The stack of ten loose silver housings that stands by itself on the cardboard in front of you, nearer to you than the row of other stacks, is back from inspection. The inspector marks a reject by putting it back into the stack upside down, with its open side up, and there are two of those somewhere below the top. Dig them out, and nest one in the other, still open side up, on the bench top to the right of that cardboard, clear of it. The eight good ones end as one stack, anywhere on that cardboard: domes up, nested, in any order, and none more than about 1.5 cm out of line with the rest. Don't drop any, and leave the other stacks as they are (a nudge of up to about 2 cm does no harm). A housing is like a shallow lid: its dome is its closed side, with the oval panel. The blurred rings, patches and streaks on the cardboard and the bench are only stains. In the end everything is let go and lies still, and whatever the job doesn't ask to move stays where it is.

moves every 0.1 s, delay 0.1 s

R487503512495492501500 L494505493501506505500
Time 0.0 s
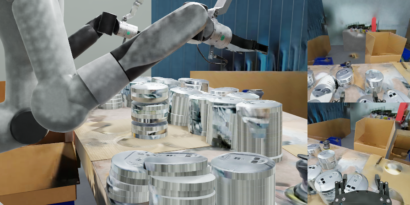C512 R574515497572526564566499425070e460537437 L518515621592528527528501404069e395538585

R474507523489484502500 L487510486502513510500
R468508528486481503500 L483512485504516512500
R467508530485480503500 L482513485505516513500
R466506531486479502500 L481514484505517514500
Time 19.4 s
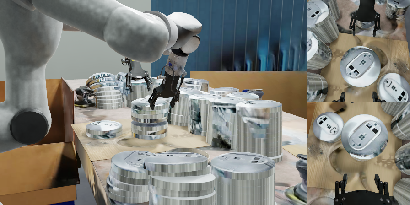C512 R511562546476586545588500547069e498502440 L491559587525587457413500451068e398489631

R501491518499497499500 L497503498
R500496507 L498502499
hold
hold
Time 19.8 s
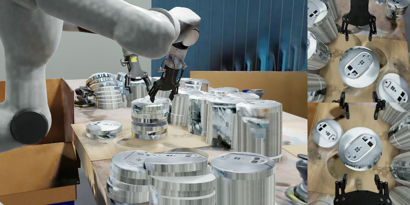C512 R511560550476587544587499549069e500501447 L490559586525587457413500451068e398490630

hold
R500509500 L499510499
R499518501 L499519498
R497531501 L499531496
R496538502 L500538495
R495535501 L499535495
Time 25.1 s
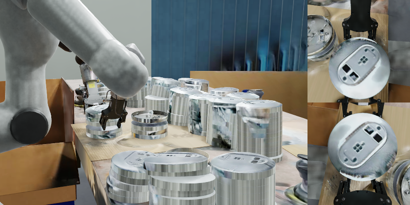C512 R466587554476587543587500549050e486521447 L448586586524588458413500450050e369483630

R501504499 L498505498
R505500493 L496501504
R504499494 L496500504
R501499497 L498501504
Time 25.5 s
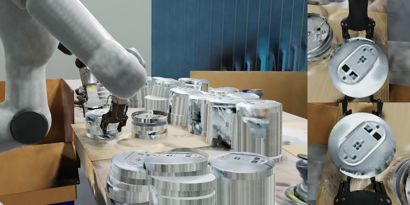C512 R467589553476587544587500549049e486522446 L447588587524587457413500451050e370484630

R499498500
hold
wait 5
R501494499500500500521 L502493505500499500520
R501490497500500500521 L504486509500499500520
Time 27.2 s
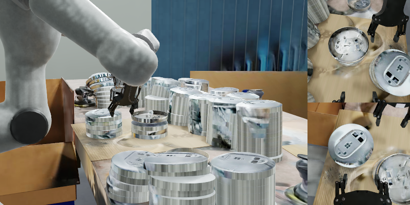C512 R477573555472584546585500552069e492514445 L477574597523587457413498451068e387490631

R522500516502499501500 L551480494
R517499513502499501500 L543483495e533506492
R508500507 L523490497
R504500503 L509495497
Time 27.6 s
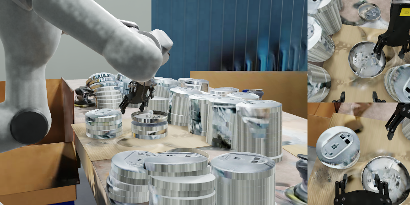C512 R485572560469582548584500554069e494513450 L494567596523587457413499451068e402492629

L502499501
L502499501
L502499500
hold
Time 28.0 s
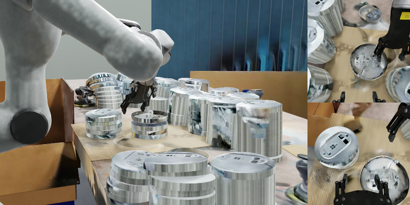C512 R486572560469582548584500554069e494513450 L496567595524587457413499451068e403493628

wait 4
R500507500500500500460
R500514500500500500460
R500518499499500500471
R499518500499500500490
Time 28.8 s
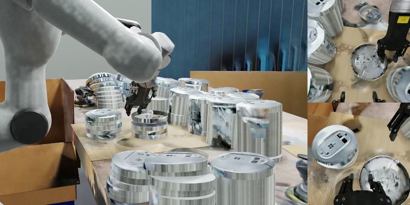C512 R486575561469582549584500554034e493513451 L496566595524587457413499451068e403493628

R499511500
R499505499
R500502499
R500502499
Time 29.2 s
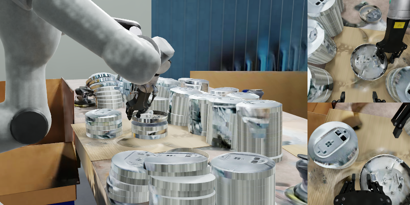C512 R486579561469582548584500554029e493515452 L496566595524587457413499451068e403493628

R500502499
R500502499
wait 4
R500500500500501500472
R500500500500501500472
R499498500500500500484
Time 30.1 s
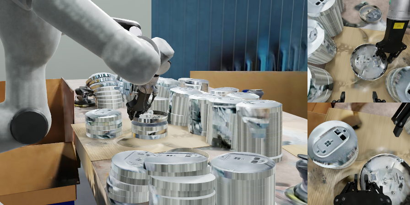C512 R486579561469582548585500553010e492515451 L496566595524587457413499451068e403493628

R500497501
R500492501
R500487501
R501483501
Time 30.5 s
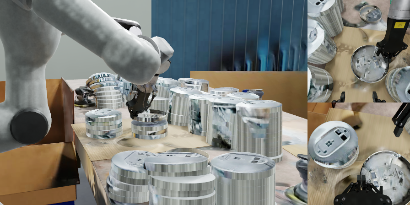C512 R486578560469582548584501554004e493514451 L496566595524587457413499451068e403493628

R501482501
R501488501
R500494501
R500498501
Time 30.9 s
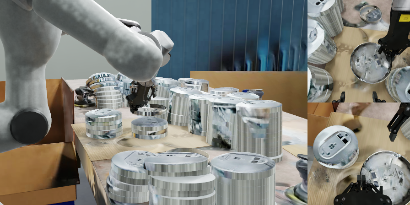C512 R486573560469582548584500554004e494513451 L496566595524587457413499451068e403493628

R500498501
R500498501
R500498501
R500498501
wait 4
R506500486500502500497
R512500471500504500497
R520504453500507500497
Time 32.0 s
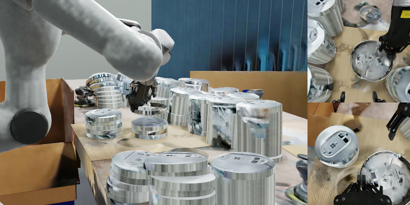C512 R487572557470582549585500552004e493512447 L496566595524587457413499451068e403493628

R522506443500509500497
R524511438499510500497
R523513438499509500497
R523515438499509500497
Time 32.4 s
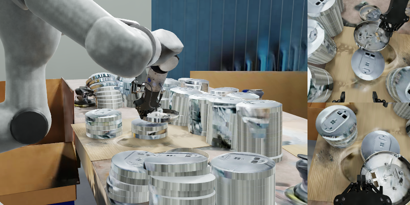C512 R497574533477581553591499541004e487507425 L496566595524587457413499451068e403493628

R524516438499509500497
R523516437499509500497e476483462
R523516437498509500497e477482466
R521517440498509501497
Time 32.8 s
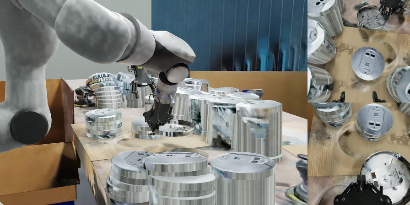C512 R507579510483581556595499530004e480500409 L496566595524587457413499451068e403493628

R521516444498509500497
R514516461498506500497
R507516477499503500497
R502515491
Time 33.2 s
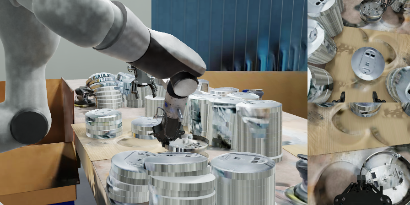C512 R513584495488582556597499522004e475495403 L496566595524587457413499451068e403493628

R500516494
R499511498
R499506499
R500503499
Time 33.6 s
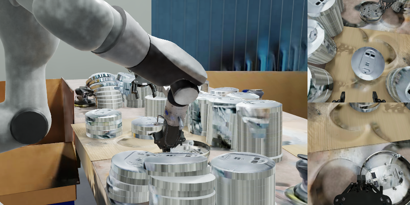C512 R513588494488582556598499522004e475496403 L496566595524587457413499451068e403493628

R500502498
R500502498
R500503498
R500502498
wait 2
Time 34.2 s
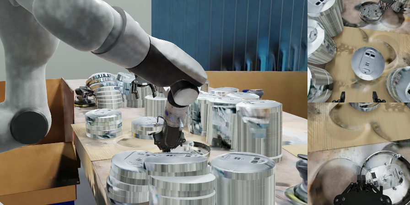C512 R513588494488582556598499521004e475496403 L496566595524587457413499451068e403493628

hold
R500499500500500500540 L498501498
R500498500500500500540 L497503497
R500486501500500500540 L496507495
R500473502500500500538 L495509494
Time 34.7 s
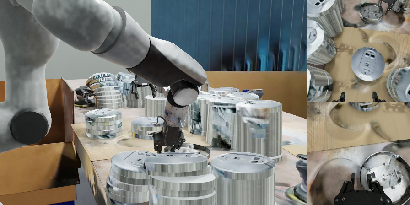C512 R513587494488582556598500521038e476496404 L496567595524587457413500451068e403493628

R501475523499496499525 L493510492
R500484542498493499513 L492512491
R498489561500491499500 L491513491
R498493564499491499500 L490514490499500500500
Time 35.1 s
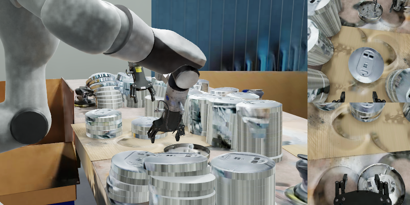C512 R512581504485584553596500527069e479499408 L494570592525587457413500451068e402494628

R498495565499491499500 L490514490
R499495565499491499500 L490513491
R499495565499491499500 L492510492
R499494565498491499500 L493510493
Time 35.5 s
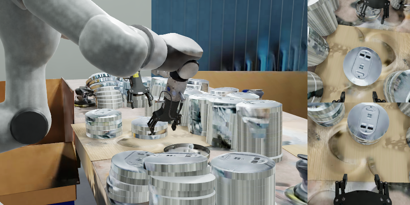C512 R511580532479586547591500541069e489509430 L492575588525587457413501451068e400496628

R499495556498492499500 L494508494
R499495548499493499500 L494507494
R500497526500496500500 L496504496
R500497510 L496503498
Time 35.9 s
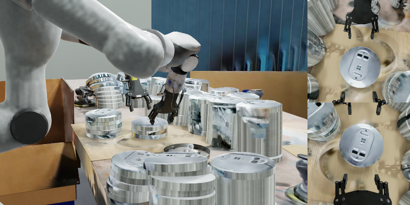C512 R511579549476587544587500549069e495511447 L491577587525587457413501451068e399497628

L497502499
L498502499
L498502499
L498502499
L498501499
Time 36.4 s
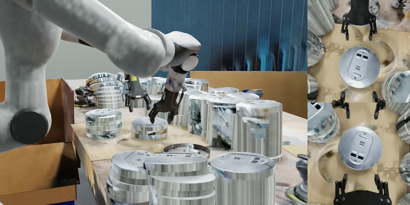C512 R511578550476587544587500549069e495511449 L490578587525587457413500451068e399497627

hold
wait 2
R498514501 L500514498
R497528503 L501528497
R495536502 L500535495
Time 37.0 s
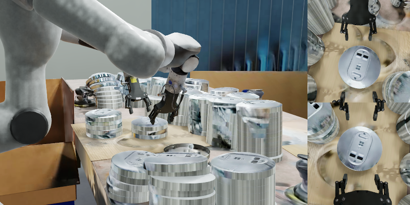C512 R511581551476586544587499549069e495511450 L490581586525586457413501451068e400499627

R495536502 L500534495
R494523505 L502521493
R493510507 L503509490
R496502506 L504501494
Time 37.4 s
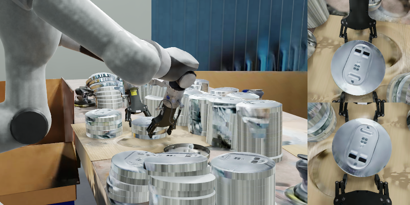C512 R509592552475586544587500549069e492515454 L491592584525587456413500451068e403503624

R499502501 L501501498
R500502499
R500502499
R500502499
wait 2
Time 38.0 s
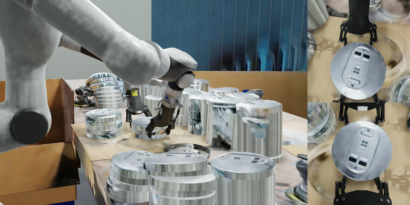C512 R508592553475586544587500549069e492515455 L491592583525586456413500451068e403504624

hold
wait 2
R500499501499500500479 L501499500500500500480
R499499501499500500479 L501499499500500500480
R499498503500500500486 L501498497500500500486
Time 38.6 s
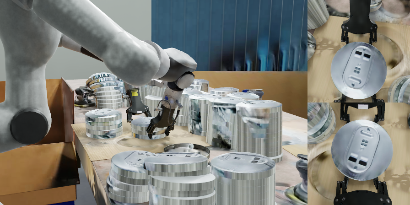C512 R508593553476587543587500549058e492516455 L491592583525587457413500450058e403504623

R497496506501499500495 L502497494499500500495
R497490506 L502491493
R497485506 L502485493
R498480506 L502481493
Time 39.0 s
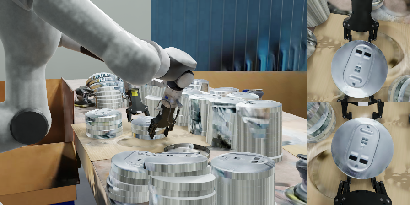C512 R508592552476588542587501548051e492515455 L491592584524588458414500449051e403503624

R498479506 L503480494
R498485507 L503485494
R498491507 L503491494
R497494506 L502495493
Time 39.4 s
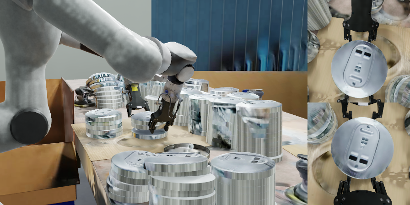C512 R509588552476588542587500549050e493514453 L491588584524588458414500449050e402501625

R497494506 L502495493
R497494506 L502495493
R497494506 L502495493
R497494506 L502495493
R497494506 L502495493
R497495506 L502495493
R497495505 L502496493
R496495505 L502496493
R496495506 L502496493
R497495506 L502496493
R497481506 L502481493
R496466506 L502467493
R490455507 L495456495499502498500
R481453507 L486454494
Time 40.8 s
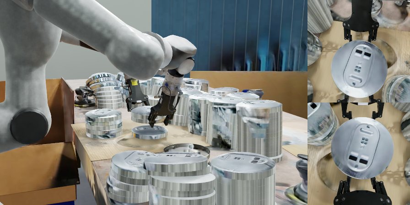C512 R508581552476588541588501548050e494512452 L490580584524588458414500449050e400499627

R462469508503499500500 L467470495
R447486508503499500500 L452488495
R436496507502498501500 L441498493
R437497507502498501500 L441498493
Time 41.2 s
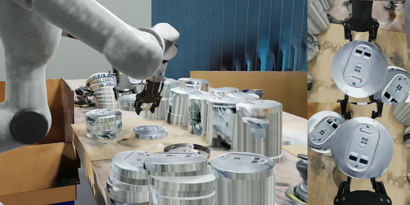C512 R494572553478588542588500547049e494512448 L476571585525588459414501449050e386491631

R438497507502498501500 L443498493
R439497507502497501500 L443498493
R453499506502497501500 L457501493
R466502506502498501500 L471504492
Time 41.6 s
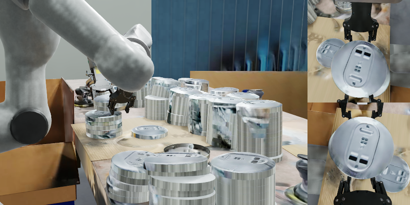C512 R472572554477588542588500548049e489518447 L454571586525588459414501450050e369481631

R481505505 L486507491
R489507505 L494509491
R494508505 L499509491
R495509505 L500510491
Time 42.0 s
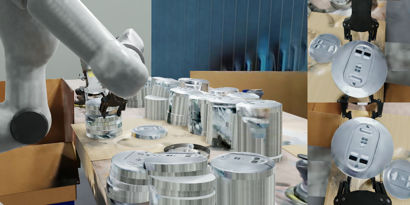C512 R466576554477588542588500548049e486521448 L449575586525588459414501450050e365478630

R499504499 L498506497
R502500493 L495502503
R502500494 L495500503
R502501497 L497501504
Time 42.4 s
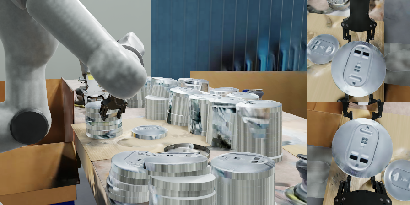C512 R467577553476587544587499549049e486522446 L448577586525587457413501451049e366479630

L498501502
L498501502
L499501502
L499501502
L499501502
L499501501
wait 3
R504496498500500500521 L503496507500500500521
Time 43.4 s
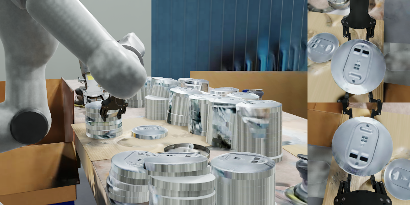C512 R467577553476587544587500549048e486521445 L447577586525587457413500451049e365479630

R508491496500500501521 L506491513500499500521
R523496497500500500514 L522496527500499499514
R535504499 L534504536
R545510498 L545508537
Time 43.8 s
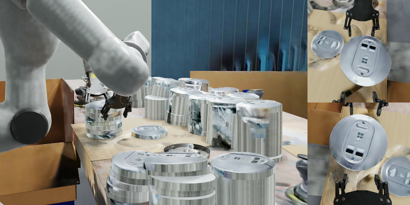C512 R472577551475586543587501550069e488519444 L451576594524587456413499450068e368480630

R548511498 L549509534
R550511497 L553510510
R549511498 L555510486
R548511499 L550509465
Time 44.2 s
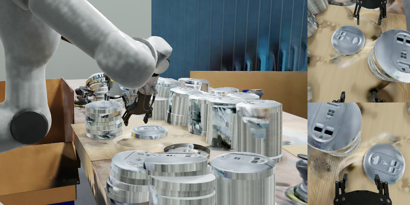C512 R491582550475587543587501549069e491516445 L470581603524587457414499450068e382491630

R547510500 L546509459
R539508499 L537508462e532524487
R531506500 L531505469e526520487
R516503501 L516502482
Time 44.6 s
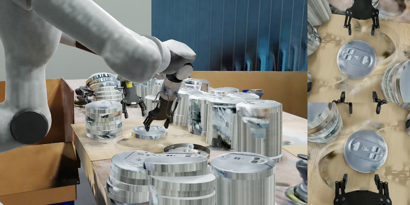C512 R508586549475587543587501549069e493513449 L487585590524587457413500450068e396500627

R505500502 L506500493
L502499501
L502499500
L502499500
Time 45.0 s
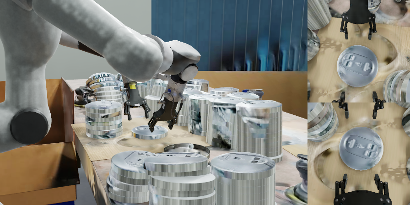C512 R510586550475587543587500549069e494513451 L489586587524587457413500450068e399502625

L502499500
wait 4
R500509501 L502508498
R499517503 L503516497
R497522503 L501521494
R496522503 L501522494
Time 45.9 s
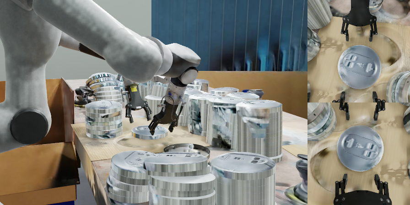C512 R511590551476587543587500549069e493514453 L491590586525587457413501450068e401504624

R495516505 L502515492
R493509508 L502509490
R495504506 L501504493
R498502501 L499502497
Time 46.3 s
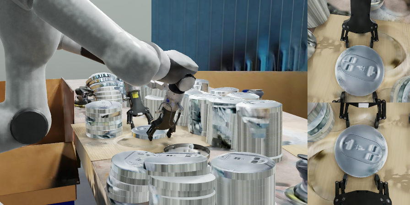C512 R509595553475587543587500549069e492516456 L492595583525587457413500450068e403507622

R500502499
hold
hold
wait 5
R499500500500500500479 L500500499500501500480
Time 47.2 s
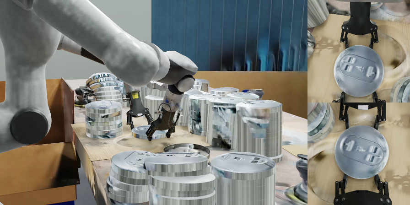C512 R509596553475587543587500549069e492516456 L492595583525587457413500450068e403507622

R499499501500500500479 L500500498500501500480
R498499502500499500486 L501499497500500499486
R496498503501499500494 L500499494499500499494
R496492503 L500493494
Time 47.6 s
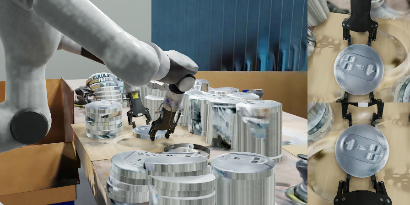C512 R509595553476587543587500549053e492516455 L492595584525587458413501450053e403506622

R495487503 L500487493
R496482505 L501483494
R498479506 L503481496
R498485506 L503487496
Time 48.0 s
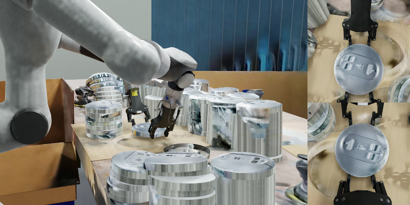C512 R509592552476587542587500548050e492515454 L491591584525587458413500450051e402505623

R497491506 L503493495
R496494506 L502496495
R496494506 L502496495
R497494506 L502496495
R497494506 L502496495
R496495505 L502497495
R496495505 L502497495
R496495505 L502497495
R496495505 L502497495
R496495505 L502497495
R496495505 L502497495
R496495505 L502497495
R496479505 L502481495
R496463505 L501464495
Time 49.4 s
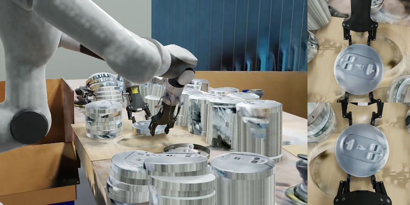C512 R509590552476587542587500548050e493514453 L491589584525587458414500450051e402504624

R499446507 L504447497
R498439506 L504440496
R485447507 L490448497
R469459507 L474460497
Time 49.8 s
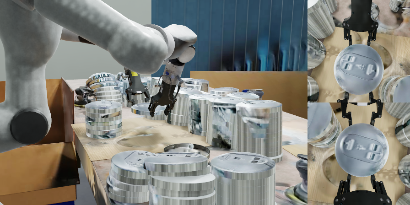C512 R508571552476587542588501548049e496509450 L490570584525587458414500449051e398497628

R450477507 L455480497
R440490507502498500500e495506494 L446493497
R434497506502497501500e493511498 L439500496
R434496506501497501500 L439499495
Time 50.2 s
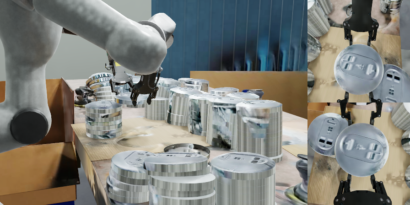C512 R491564553478587543588499547049e495509447 L473563585526587458414502449050e381488631

R438497506501498502500 L443499496
R442498506502497502500 L448500496
R460502505502497501500 L466504495
R476505504502498501500 L481507494
